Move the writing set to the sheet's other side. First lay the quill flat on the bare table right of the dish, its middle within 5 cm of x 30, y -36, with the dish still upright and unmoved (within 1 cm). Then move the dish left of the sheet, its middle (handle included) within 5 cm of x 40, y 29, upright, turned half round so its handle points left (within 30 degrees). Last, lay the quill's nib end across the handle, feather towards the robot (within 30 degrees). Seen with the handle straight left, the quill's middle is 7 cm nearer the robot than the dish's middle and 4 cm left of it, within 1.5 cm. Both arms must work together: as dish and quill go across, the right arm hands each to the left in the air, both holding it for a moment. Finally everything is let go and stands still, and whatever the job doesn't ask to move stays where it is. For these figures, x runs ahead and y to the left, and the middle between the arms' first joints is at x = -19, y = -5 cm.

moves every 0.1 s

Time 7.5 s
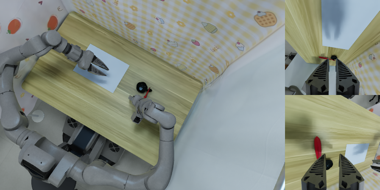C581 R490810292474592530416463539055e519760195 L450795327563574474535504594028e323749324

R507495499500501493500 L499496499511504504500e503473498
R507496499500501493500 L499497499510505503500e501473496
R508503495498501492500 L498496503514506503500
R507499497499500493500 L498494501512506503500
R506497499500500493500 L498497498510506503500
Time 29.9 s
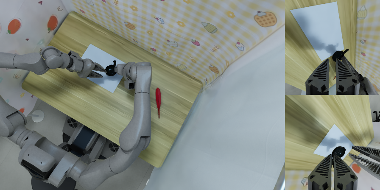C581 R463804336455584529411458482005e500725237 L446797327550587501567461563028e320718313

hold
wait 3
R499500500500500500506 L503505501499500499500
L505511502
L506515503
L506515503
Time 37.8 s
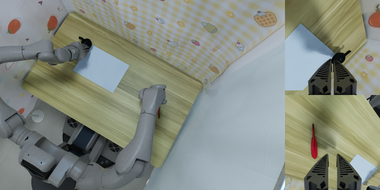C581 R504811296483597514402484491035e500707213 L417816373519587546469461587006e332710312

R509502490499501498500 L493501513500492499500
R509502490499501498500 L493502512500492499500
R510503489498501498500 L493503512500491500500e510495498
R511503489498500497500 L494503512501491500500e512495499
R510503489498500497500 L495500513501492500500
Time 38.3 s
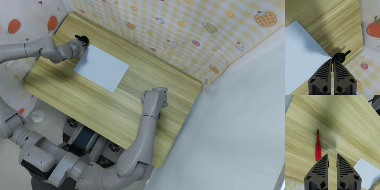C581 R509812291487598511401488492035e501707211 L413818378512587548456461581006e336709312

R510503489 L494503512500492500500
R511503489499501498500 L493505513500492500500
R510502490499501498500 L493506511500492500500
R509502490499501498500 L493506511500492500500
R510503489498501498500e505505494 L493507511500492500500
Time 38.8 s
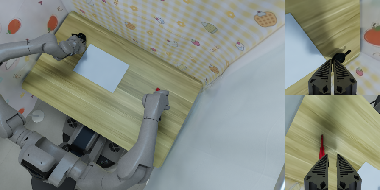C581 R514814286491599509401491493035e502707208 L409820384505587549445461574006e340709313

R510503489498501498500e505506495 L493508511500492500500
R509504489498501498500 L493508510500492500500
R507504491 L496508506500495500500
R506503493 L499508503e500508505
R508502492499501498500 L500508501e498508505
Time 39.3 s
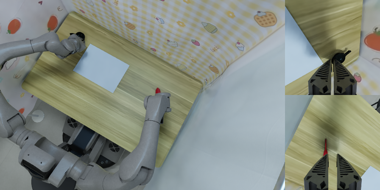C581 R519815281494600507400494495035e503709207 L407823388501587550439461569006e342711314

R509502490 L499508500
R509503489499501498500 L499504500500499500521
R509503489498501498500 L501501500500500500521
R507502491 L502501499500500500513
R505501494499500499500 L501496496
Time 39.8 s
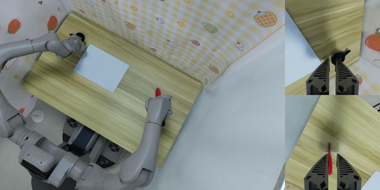C581 R523817277497600504400497496035e503709205 L406824388500587550438461568025e342712315

R503501497 L501491494
R502501498e504505498 L501489494
R501500498e504505498 L500491495
R500501498500501500500 L500492495500500500531
R501502498 L500492494500500500531
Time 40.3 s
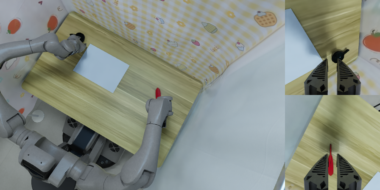C581 R524817276498600504400498496035e504710204 L407820385501587550438461568046e341710313

R499501499 L500492495500501500517
R499501498 L499493496
R500501498499500500500 L499494496
L500495495
R501501498 L500495496
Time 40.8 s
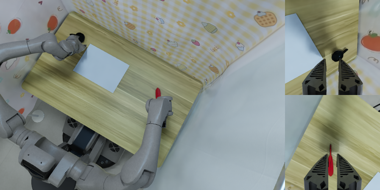C581 R524817275498600504400498496035e504710204 L407817384501586550438461568055e340709312

R501501498 L500495496
L499496496
L499497497e498502501
R501501498 L499498498e498503502
R502502497499500499500 L500501498
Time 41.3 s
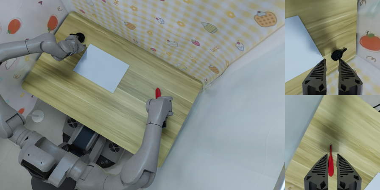C581 R525817275499600504400499496035e504710204 L407815383501586551438461568055e339708312

R502502497 L500502498
R501501497 L500501498
R501501497 L500501498
R502501498
R502500498
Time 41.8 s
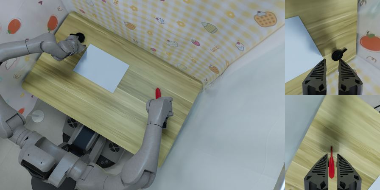C581 R526818273499600502400499497035e504710203 L407815383501586550438461568055e339708312

R502500499500501499500
R502500499
R502499498
R502499498
hold
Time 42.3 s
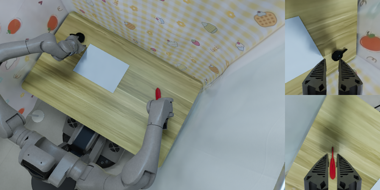C581 R527818273500600502400500497035e505711203 L407815383501587550438461568055e339708312

hold
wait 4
R500506500
R500512500
R498516500499499500500
R498517500
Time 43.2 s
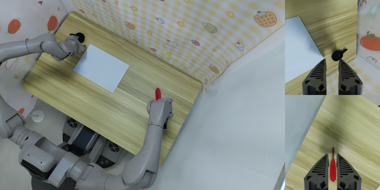C581 R527822272501600502400501497035e505712203 L407815383501587550438461568055e339708312

R498516500
R497515501
R497510500
R498507500e505508499
R499506500e505509499
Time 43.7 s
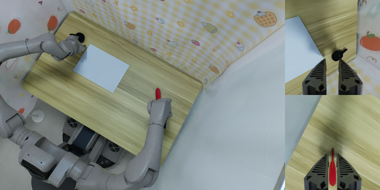C581 R527826273501600502400501497035e507714203 L407815383501587550438461568055e339708312

R499506499
R499506499
R499504500500500500465
R498502501500500500465
R498501501500500501484
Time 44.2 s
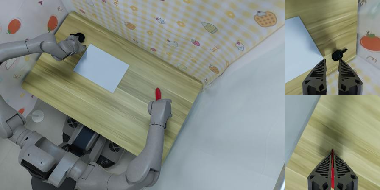C581 R527828272501600502400501497006e508716203 L407815383501587550438461568055e339708312

R498501501500500501495
R499501501500500500495
R500501501500500500495
R499495501
R499489501
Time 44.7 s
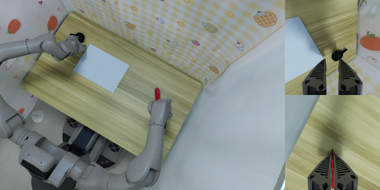C581 R526827272500600502400500497006e508715203 L407815383501587550438461568055e339708312

R501484500
R502482501
R502482501
R502483501
R502489501
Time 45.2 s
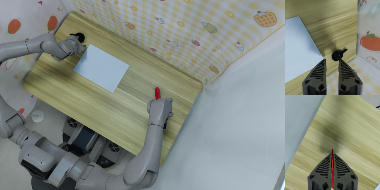C581 R526821272499600501400500497006e506713203 L407815383501587550438461568055e339708312

R502494501
R501497501
R501497501
R501497501
R502497501
R501498501
hold
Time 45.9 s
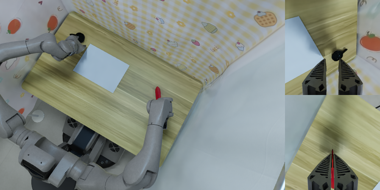C581 R527820272500600502400500497006e505711204 L407815383501587550438461568055e339708312

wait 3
R495493515502495497495e496494506
R477476554505480490495e483481522
R442462595509463483495e466468541
R402465608509451480495e450463552
R370482592507448482495e441468553
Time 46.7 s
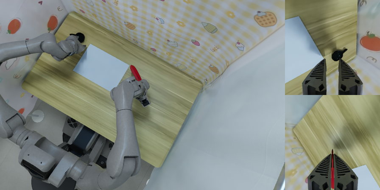C581 R497804311518596521419526447006e492701218 L407815383501587550438461568055e339708312

R369501561503453486495e444478545
R409511527500469492495e461489529
R462510507499487497495e483497512
R493505500
R499502500
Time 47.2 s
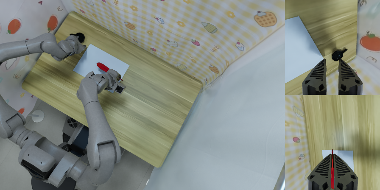C581 R467805323518594529446534423006e478695229 L407815383501587550438461568055e339708312

R499502499
R499502499
R499502499
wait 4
L502499500e502499500
L509497501501501499500e503497498
L518494501502504497500e505494496
L528489503503506495500e506490493
L535484503504508494500e508487490
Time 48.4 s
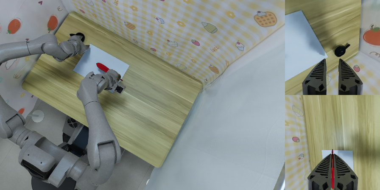C581 R467805323518594529446534423006e478695229 L415813382508586551441462572055e341706310

L542480501505511494500e510484487
L547476498506513494500e511482485
L551473494506516494500e512481482
L553472489505518495500e512480480
L552472483505520496500e513479477
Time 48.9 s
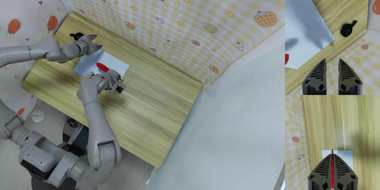C581 R467806323518594529446534423006e478695229 L439803378530580552459462583055e346697302

L550473477505522497500e512479475
L545475471505523499500e511479473
L538478466505524502500e512480471
L529484461504525505500e511482471
L519489459503525507500e511483470
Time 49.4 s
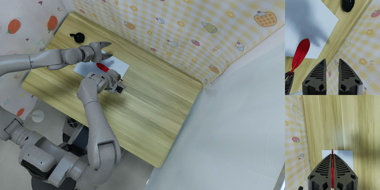C581 R467806323518594529446534423006e478695229 L457795360547579539498457590055e352688290

L508494460503523509500e510485470
L498497461503522511500e509487471
L489501465502520513500e509489473
L482503470501517514500e508491474
L479504475501514513500e507493477
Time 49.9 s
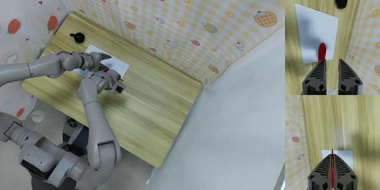C581 R467806323518594529446534423006e478695229 L452797342539589525538460583055e356683277

L477504480501512512500e505494479
L478502485501510510500e504495483
L483501491501507508500e502497487
L490500495501504505500e502498492
L496499499e500499496
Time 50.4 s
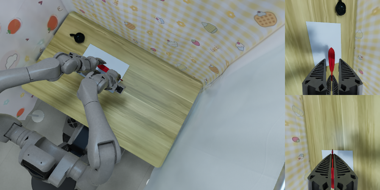C581 R467806323518594529446534423006e478695229 L443799336529593521553466578055e358681271

L499498500
hold
hold
hold
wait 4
R500500500500500500506 L501506501
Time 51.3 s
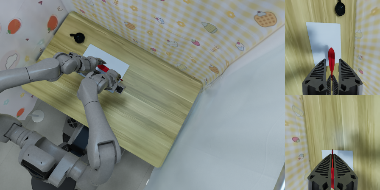C581 R467806323518594529446534423006e478695229 L443798336529593521554466577055e358681271

L502512501
L503516500499499500500
L504517500
L503514500
L503511500
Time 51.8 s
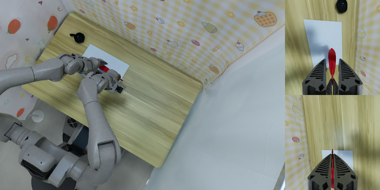C581 R467806323518594529446534423006e478695229 L445804337529593521553466577055e361682273

L503508500
L503507500
L502504500500499499495
L502501500500499499495
L501501499500500500491
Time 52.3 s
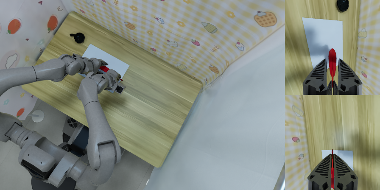C581 R467806323518594529446534423006e478695229 L445807337529593522553466578049e362683274

L501500500500500500491
L501500500500500500491
L501500500500500500491
L500500500500500500491
L500500499499500500491
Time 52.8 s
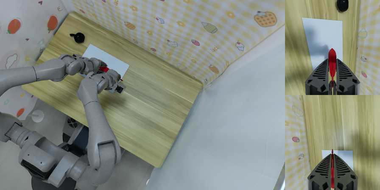C581 R467806323518594529446534423006e478695229 L445807337529593522553466578031e362683274

L500500499499500500491
L500500500500500500491
L500500500500500500495
L500500500500500500495
L500500500500500500495
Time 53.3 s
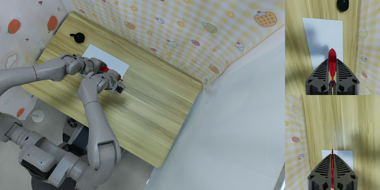C581 R467806322518594529446534423006e478695229 L445807337529593521553466578030e362683274

L500500500500500500506
hold
hold
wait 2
R500500501500500500530
R500500501500500500530
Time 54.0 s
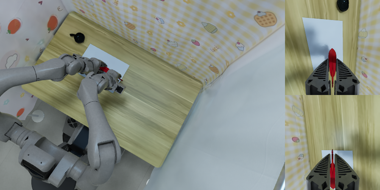C581 R467806322518594529446534423025e478695229 L445807337529593521553466578030e362683274

R500500500500500500518
hold
hold
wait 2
R499495499
R498491498
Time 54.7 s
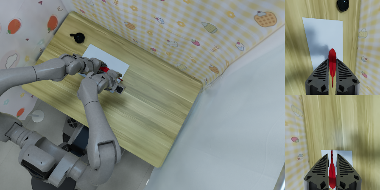C581 R466805322517594529446533422034e478695229 L445807337529593521553466578030e362683274

R499488498
R499488498
R500491499
R499489498 L496496500
R499485496 L493491501
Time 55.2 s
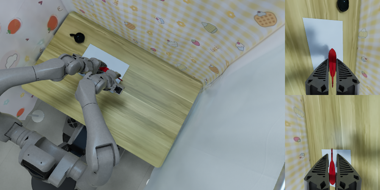C581 R465801321517594529446533422034e477693227 L444806337529593521553466578030e361683274

R498482496 L490488502
R498483497 L490488502
R498483497 L490488501
R500488498 L494492501
R501494500 L498496501
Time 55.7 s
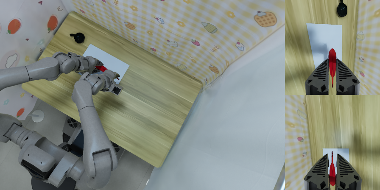C581 R464795319517594529447533422034e475691224 L441801337529593521553466578030e357681272

R501497500
R501497500
R501497500
R501498500
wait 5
L501498504500498498500e498500501
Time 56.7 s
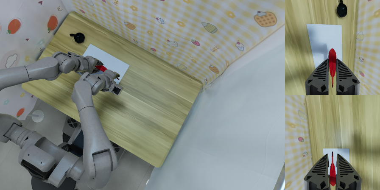C581 R465795319517594529446534423034e475691224 L440801338529593521552466578030e356681272

L501495515499492495500e495501505
L500490531498483491500e491502511
L493487548498475488500e487504517
L482489559496468486500e483506521
L467494564494463486500e481508524
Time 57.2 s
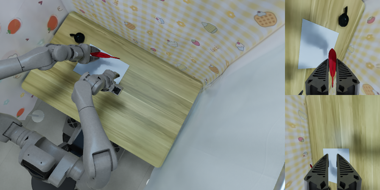C581 R465795319517594529446534423034e475691224 L436796359537588530511463592030e351683279

L450502564493460488500e478510526
L436512556491459491500e477513527
L425523543488459494500e476515527
L420532527485461496500e477517526
L421538510484465498500e477518524
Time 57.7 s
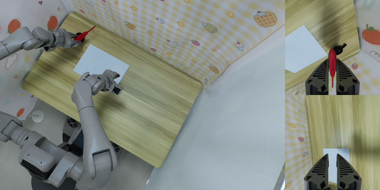C581 R465795319517594529446534423034e475691224 L402805381523590536442483580030e339689291

L429538496483470500500e479518521
L440536485483475501500e481517518
L452530480485480501500e484515514
L465523480488486501500e487511510
L480514487493492500500e493507506
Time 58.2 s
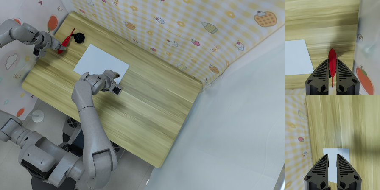C581 R465795319517594529446534423034e475691224 L377819375512597520417499556030e332696299

L491507493497497500500e497503502
L498501497
L500500499
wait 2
L500506498
L499512498
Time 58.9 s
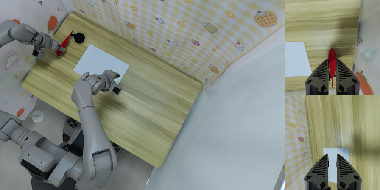C581 R465795319517594529446534423034e475691224 L376821374512597519416500555030e330697299

L500516498
L499516499e481517511
L499511500e478519511
L498510496
L498508497
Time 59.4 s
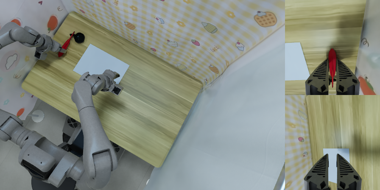C581 R465795319517594529446534423034e475691224 L376826374512597519416500554030e324703303

L499504499500500500526e492508504
L500502500500500500526e493507504
L499502498499500500516
L498501499
hold
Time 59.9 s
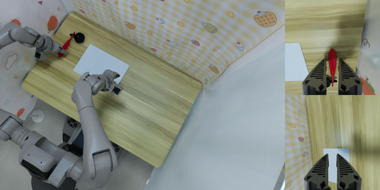C581 R465795319517594529446534423034e475691224 L376827374512597519416500554054e323704304

hold
hold
L501495500499500501500
L502489501
L503486500498500501500e503501503
L503485500e503502504
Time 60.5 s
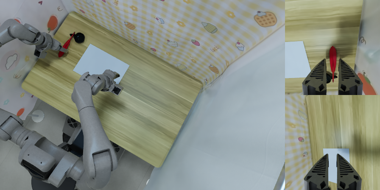C581 R465795319517594529446534423034e475691224 L376822375511598518416500555054e325703304

L501489499498500501500
L502487499498500501500
L504486500498500501500
L504486500498500501500
L502492499
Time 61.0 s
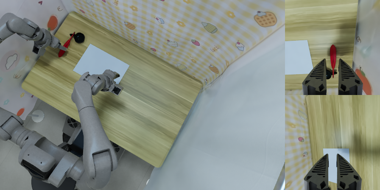C581 R465795319517594529446534423034e475691224 L377816375509598515416500554054e329702304

L501497499
L502500499
L502500499
L502500498
L502499499
L501499499
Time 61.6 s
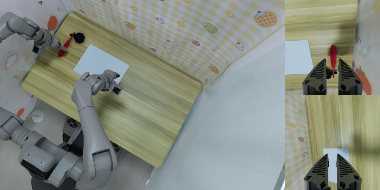C581 R465795319517594529446534423034e475691224 L377815375509599514416500554054e330702304

hold
hold
hold
hold
hold
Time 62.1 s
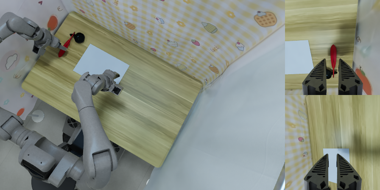C581 R465795319517594529446534423034e475691224 L378815375509599514416500555054e330702304

hold
hold
hold
hold
hold
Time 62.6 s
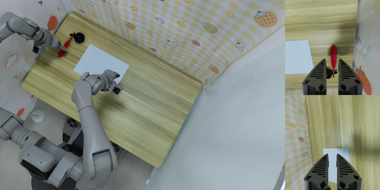C581 R465795319517594529446534423034e475691224 L378815375509599514416500555054e330702304

done
